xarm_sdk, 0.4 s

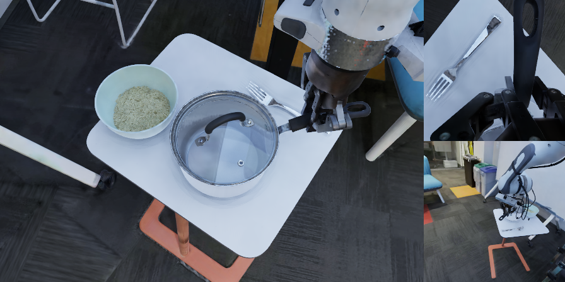R 613 -88 110, 0 1 -100, 99 12 1, 23. Camera 886 -256 571, -46 1 -89, 3 100 0
arm.set_servo_cartesian([613.4, -87.8, 110.4, 179.7, -0.6, 97.2])
arm.set_gripper_position(232)

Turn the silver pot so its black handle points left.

arm.set_servo_cartesian([636.8, -85.4, 113.3, 180.4, 0.0, 90.4])
arm.set_gripper_position(2)
